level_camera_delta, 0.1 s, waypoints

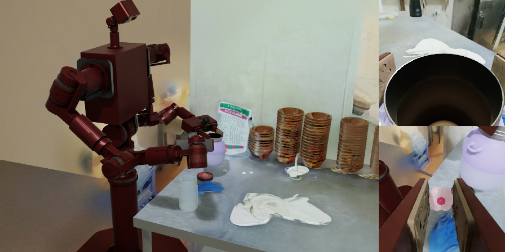R 13 678 1598, -4 47 88, 100 0 5, 15. L 106 684 1756, 60 18 -78, -79 -3 -61, 67. Camera 881, 0 34 94, 100 0 0

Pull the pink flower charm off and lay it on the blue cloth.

R500500500501501500485 L559528615502463498459
